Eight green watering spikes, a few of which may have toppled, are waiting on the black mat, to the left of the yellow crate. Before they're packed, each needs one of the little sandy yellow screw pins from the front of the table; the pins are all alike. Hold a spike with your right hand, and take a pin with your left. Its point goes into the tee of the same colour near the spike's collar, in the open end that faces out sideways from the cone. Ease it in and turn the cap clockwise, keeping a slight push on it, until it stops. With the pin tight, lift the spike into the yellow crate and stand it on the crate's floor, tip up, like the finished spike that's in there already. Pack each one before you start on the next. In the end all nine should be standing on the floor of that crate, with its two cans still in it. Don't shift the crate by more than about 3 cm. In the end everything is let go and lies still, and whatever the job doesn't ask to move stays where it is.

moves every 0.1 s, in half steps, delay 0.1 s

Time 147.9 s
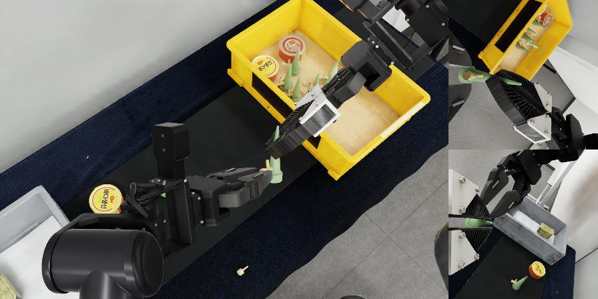C563 R518694348430556457505565576013e643638350 L514695338567551554574446460021e469658225

L502500501500500500490
hold
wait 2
L506502505530524523500
L508504506562546548500
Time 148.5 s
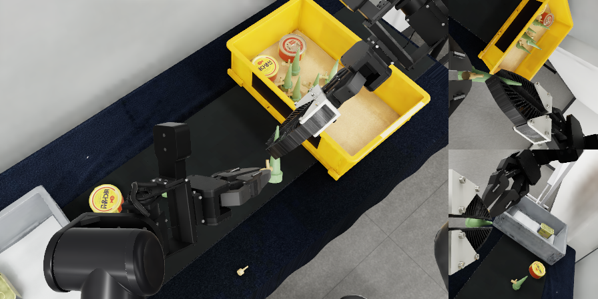C563 R518694348430557457506565576013e643638350 L514695339567551554574450456012e469658225

R501498496 L510502501571554558500
R502496491 L508502497571554558500
R501496490 L507500495571556558500
R501496490 L505500497570556557500
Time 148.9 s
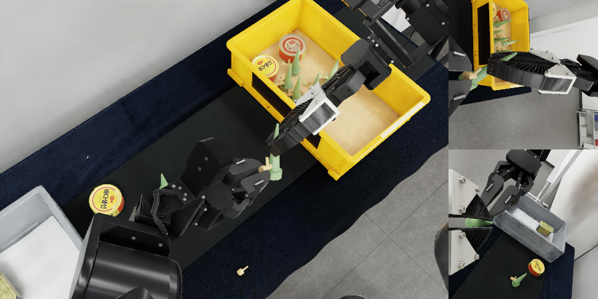C563 R518694349430557458506564576013e643638350 L515696340566551555558511419012e467655220

R499496492 L504500498571554555500
R500496494 L500500500500500500504
R500498494 L500500500500500500500
R498496493 L501498496511508509500
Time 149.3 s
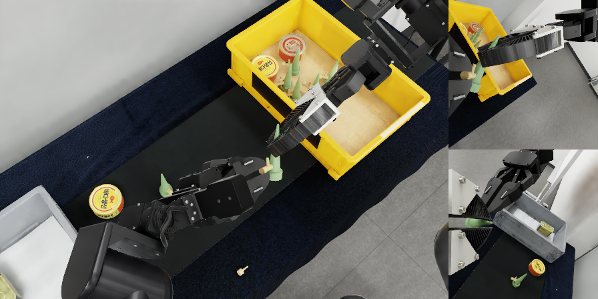C563 R518694349430557457506564576013e643638350 L515696339567551554533546417011e466655221

R500496494 L500498497508506506500
R500496497
R500496497
L499500502515510510500
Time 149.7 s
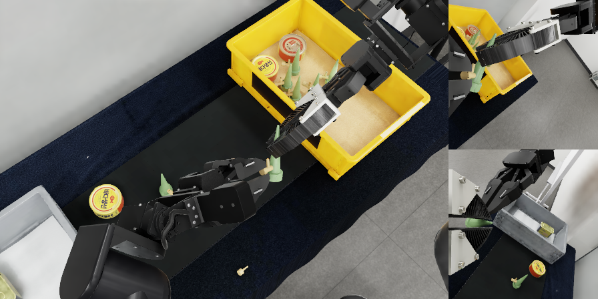C563 R518694348430557457506565576013e643638350 L515696339567551554528550418011e466655221

L499500502529520522500
L500500500500500500500
L500500500500500500500
L501500498508504506500
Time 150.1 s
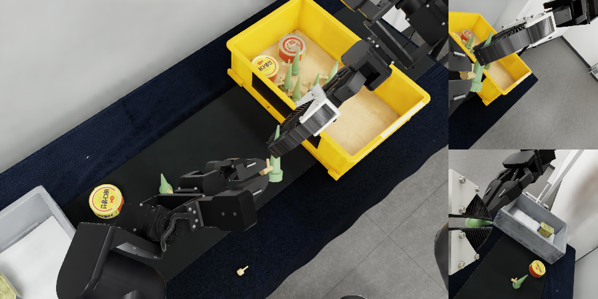C563 R518694348430557457506565576013e643638350 L515696339567551554521557421011e466655222

L500500500505504504500
hold
hold
hold
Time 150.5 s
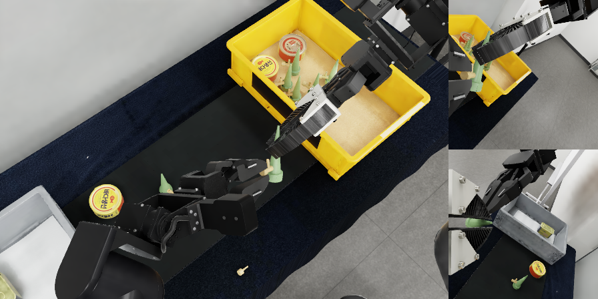C563 R519694348430557457506565576013e643638350 L515696338567551554518560422011e466655222

hold
L499502502500498500515
L500502503500498500515
L500502500500500500512
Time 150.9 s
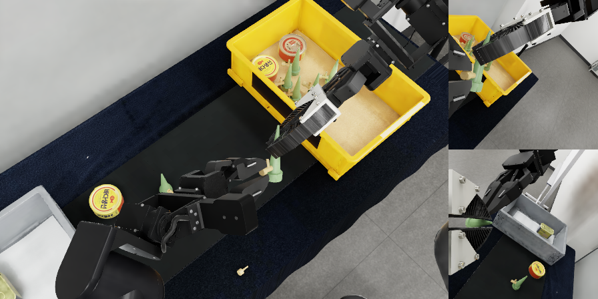C563 R518692347430555455504566575013e643638350 L515696339566551555518560422021e466655222

R502510510 L503500497500502500505
R502510510
R500506506
R499504504
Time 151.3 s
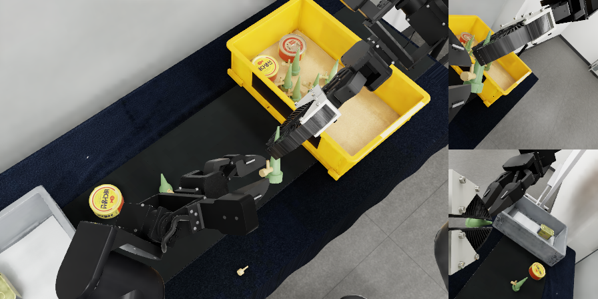C563 R518693347430556456505565576013e644638350 L515696339567551554518560422025e466655222

hold
R508508512503506497490
R516514521505510494490
R535530545512520486490 L495496496
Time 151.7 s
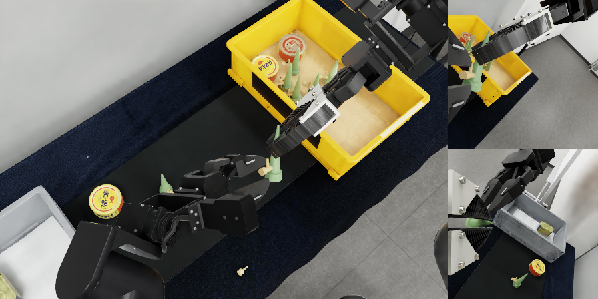C563 R519695349429558459508564576013e645638350 L515696339567551554518560422025e466655222

R545542565517528480490 L491494492
R560554580519534477490 L480504483496496499500
R568560587521538476490 L474516478491494498500
R574568589522542474490 L473548469484490497500
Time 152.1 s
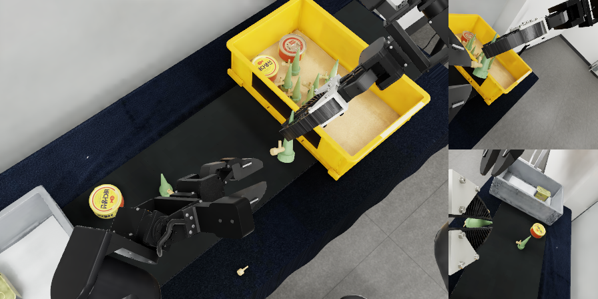C563 R528704364432571482533552579013e653633347 L513696336566552554519558421025e466654220

R574568586522544477490 L475570465478486495500
R575568582524542478490 L475596458473482495500
R576570580524542478490 L479608456470480495500
R573570581523544483490 L482614456468478494500
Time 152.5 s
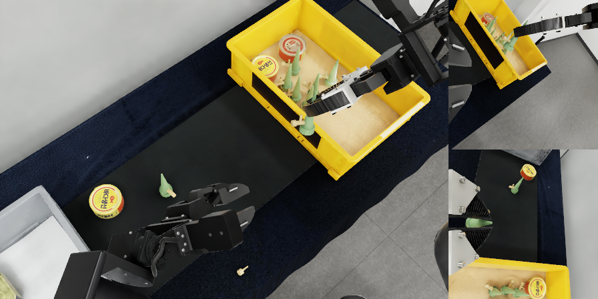C563 R544718387446582521568527569013e661628343 L508714328562559551531542415025e467655215

R572570579523544483490 L482614456468478494500
R573574578524542484490e499564476 L481614458470478495500
R563570574526542488490e489586470 L483612459473476495500
R558582565521538491490 L484612457473476495500
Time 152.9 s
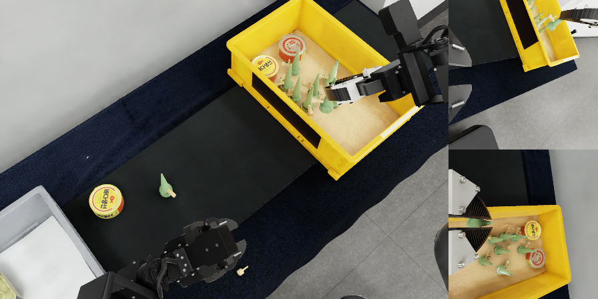C563 R556729404464580548586509550013e661634340 L505733321557567548544525414025e470659213

R545592552516530493490 L482614456470476495500
R530602533510520495490 L487610463473476495500
R514608514504510498490 L489608467476478498500e536536513
R503590505 L497596476483484499500
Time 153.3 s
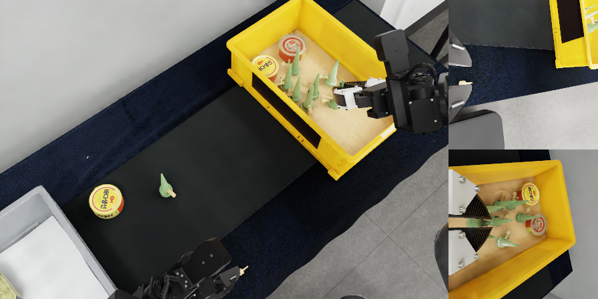C563 R564747413477575562594501534013e656650334 L502755314551574544559507419025e475664214

R503574500 L500580487488488498500
R499542502e480532483 L498552499493492499500
R499522504e486520488 L503534503
R500508503 L502516504
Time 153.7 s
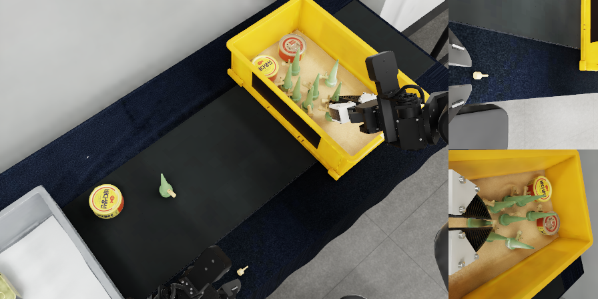C563 R565760414478575562594501533013e652658330 L502769312549577541564500423025e480669218

R502504501 L499506502
L496500502
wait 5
R500504503
R500508503
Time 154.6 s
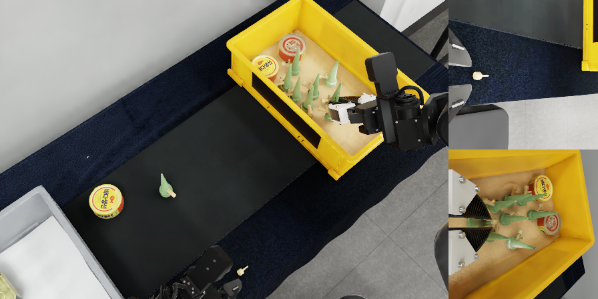C563 R565761414478575562594501533013e651659329 L502770312549577541564500424025e481669219

R500510503
R499508502
R499508502
R499510502
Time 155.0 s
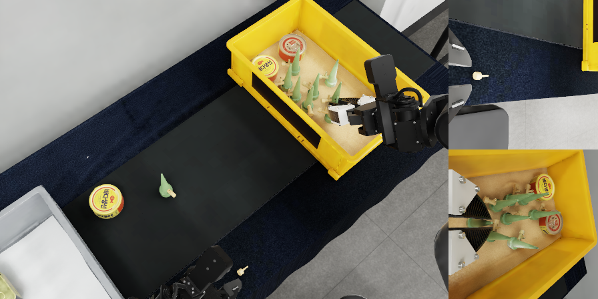C563 R565763414478575562594501533013e650660329 L502770312549577541564500424025e481669219

R500508500
R500500500
R500500500
hold
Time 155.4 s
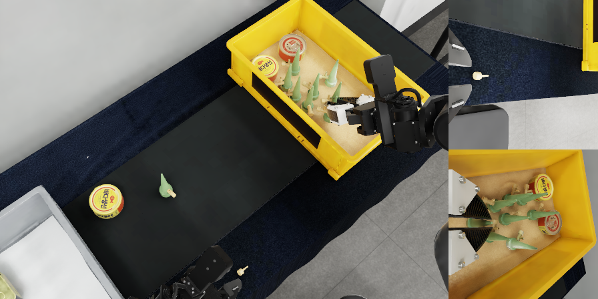C563 R564763415478575563594501533013e650661329 L502770312549577541564500424025e481669219

hold
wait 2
R502502501502500501520 L505510504
R502502501502500501520 L509520511
R504502498500500500517 L521530515
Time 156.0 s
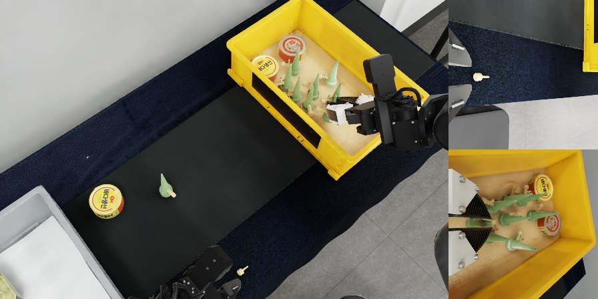C563 R564763415477575563594501533023e650660329 L503772313549577542565501424025e483670221

R500500497500500500509 L525538516
R500490497 L521530510
R501482496 L510518503
R504460493 L503508500499500502482
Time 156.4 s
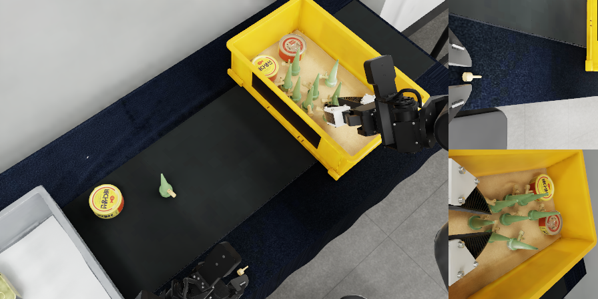C563 R565763414477575562594501533031e651660329 L506777316549577542565500424025e486672226

R505442488 L504502501499502502482
R499416489 L506500500500502500486
R496400489
R473406485500492500500 L503492497
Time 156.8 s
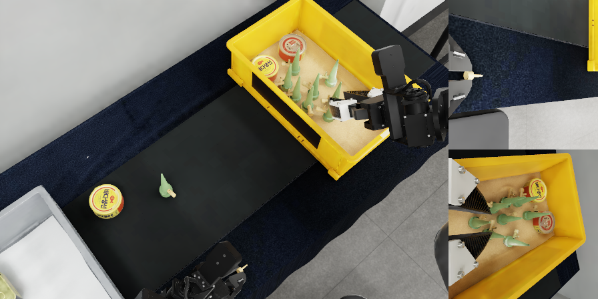C563 R566750412478575562595501532031e655654331 L506777316548577541564501423012e486672226

R451422477500484500500 L503484497498498499500
R417458458498476499500 L497470495495492496490
R397482451498472499500e461532506 L492458494495486493490
R377504437497468500500e446548504 L482442493493478489490
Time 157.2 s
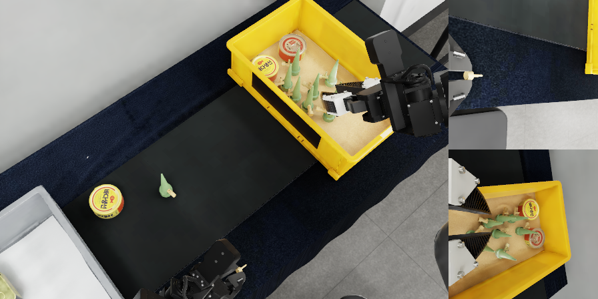C563 R555739405472576558590499544031e655650334 L505773315548578541567498426012e484671222

R372508438496466502500 L478434489490472487490
R375510440497466500500 L469424487487466484490
R376508442500468500500 L465420486487460481490
R374510438500468503500 L460416485486456480490
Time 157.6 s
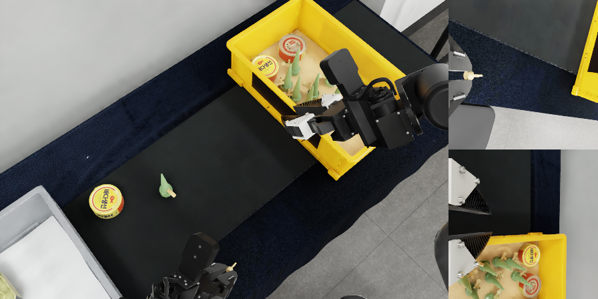C563 R529742391459578547575500566031e642659336 L498758312545577546583483447012e478667210

R374510438500466503500 L459418483484454479490
R377512440502466501500 L456416484485454477490
R376510439502466504500e418526501 L455416482485454474490
R376510436502468504500e417524495 L455422482487456476490e509498468
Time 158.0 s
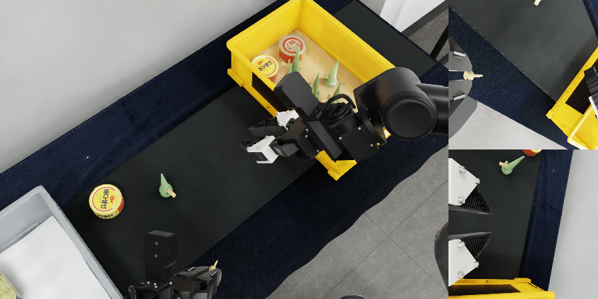C563 R505745378447577536557500582031e627663338 L490742308542575551591463481012e476663201

R379512436502468504500 L456426486488460480490e515506476
R379514439503468505500 L464438490490464481490
R385518447505470504500 L467444493493468484490
R405526461503478503500 L477460493495478488490
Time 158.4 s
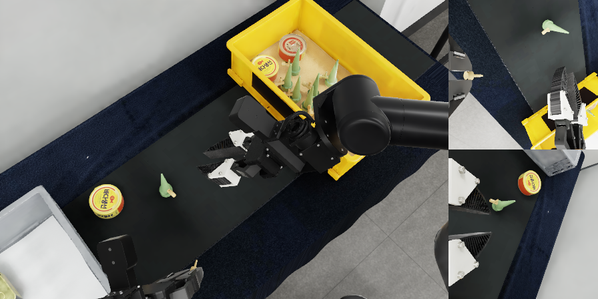C563 R484748367439575526540501592031e614666338 L483731305538575555587451505012e478663198

R420530474503484503500 L484472494498486490490
R452530491503492503500 L491486498500492494490
R473524498 L496498499
R490514502 Le493492496
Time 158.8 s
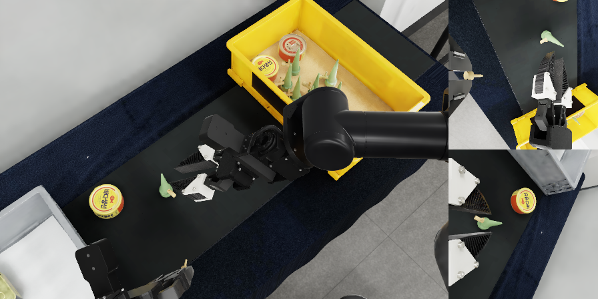C563 R471754362436574521531500595031e602666336 L480726304537574557584447514012e479664197

R494502500 Le493492496
R494496500
R494496500
R494496500
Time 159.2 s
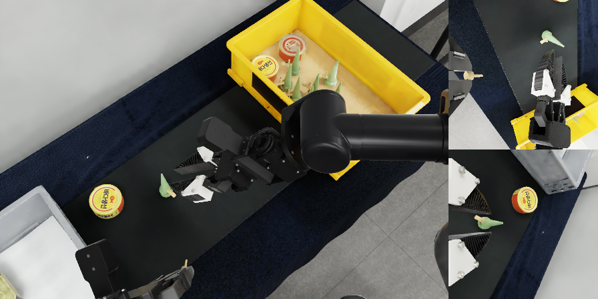C563 R471756362436574521531499595031e601666336 L480726305537574557584447514012e479663197

R494496500
R497498500
hold
hold
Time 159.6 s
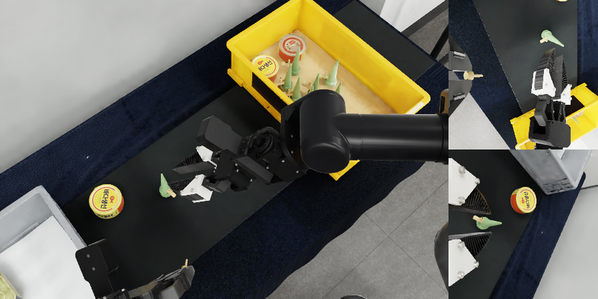C563 R470755362436574521531499595031e600666336 L480726305537573557583447514012e479663197

hold
R493506502
R486514504498498499500
R474528506
R463536513
R468538510
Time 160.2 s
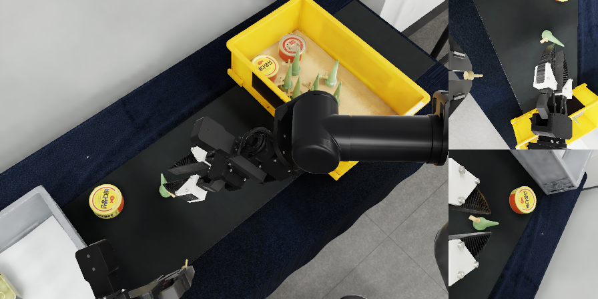C563 R465760363436574520530500595031e595666334 L480726305537573557584447514012e478663196

R475532508 Le490490497
R486520507 Le490488497
R492510503
R497504503500500500468
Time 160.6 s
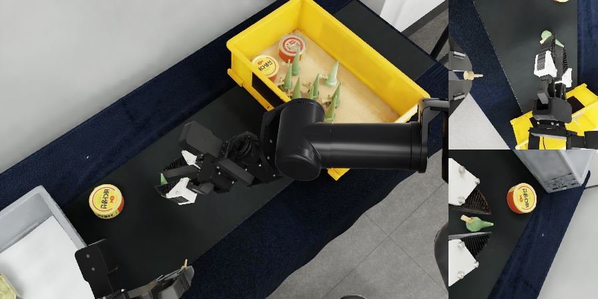C563 R462764364436574520530500595031e588666332 L480726304537574557584447514012e477662196

R499502502500500500468
R499500502500500500475
R500500500500500500487
R500488500500500500487
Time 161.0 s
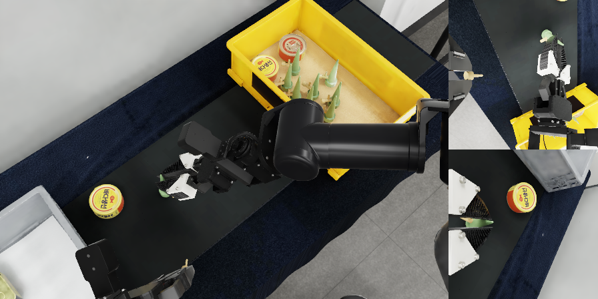C563 R462765364436574520530500595013e588665332 L480726305537573557583447514012e477662196

R501478498500502500487e510490519
R513456490494512500490e533496520
R526440485490520502490
R541428461479536506490 L506498505
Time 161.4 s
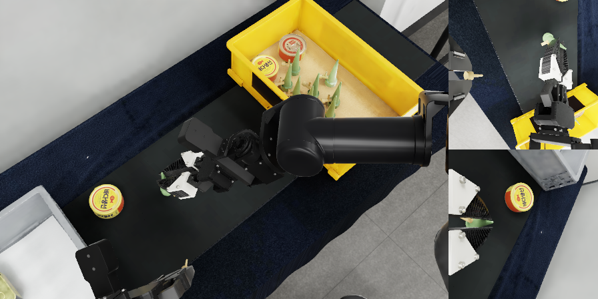C563 R464759363437575522535502593013e591666333 L480726305537573557584447514012e477662196

R559428446472548508490 L512498510e496500507
R570430431468554510490 L525498524501500496490e500506516
R575434430467560511490 L531500529500500494490
R575434427467562514490 L534500534501498493490
